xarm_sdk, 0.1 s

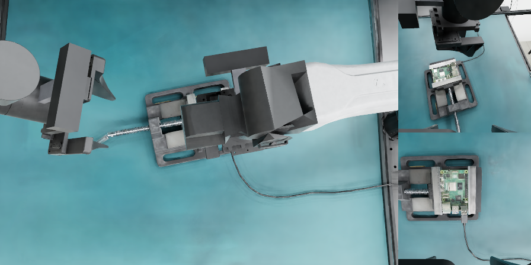R -67 -88 158, 18 4 -98, 18 -98 -1, 74. L -38 129 232, -8 -75 -65, -99 10 0, 74. Camera -152 0 766, 18 -3 -98, 0 -100 3
right.set_servo_cartesian([-67.2, -88.2, 158.0, -179.7, -10.6, 10.3])
right.set_gripper_position(849)
left.set_servo_cartesian([-38.5, 128.7, 231.6, 179.9, -49.2, -95.9])
left.set_gripper_position(849)

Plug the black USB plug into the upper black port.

finish()
